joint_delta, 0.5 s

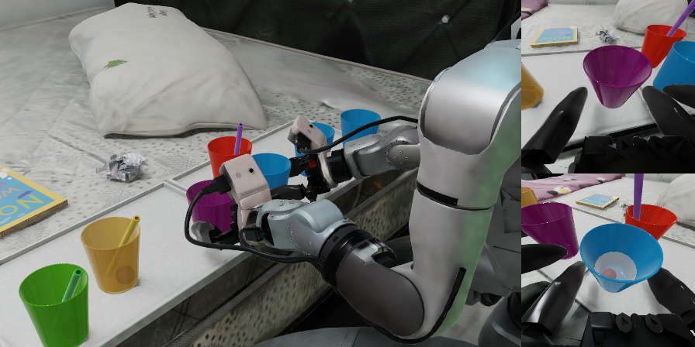R joints -31 2 14 26 3 12 12, 368 -2 56, 77 50 -40, 55 -84 -1, 78. L joints -12 18 -6 -9 -12 30 3, 344 125 63, 91 -13 -40, -14 -99 1, 78. Camera -181 583 513, 61 -63 -48, -71 -70 0

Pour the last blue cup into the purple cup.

R464511491582500460497470 L425486492645517438491470
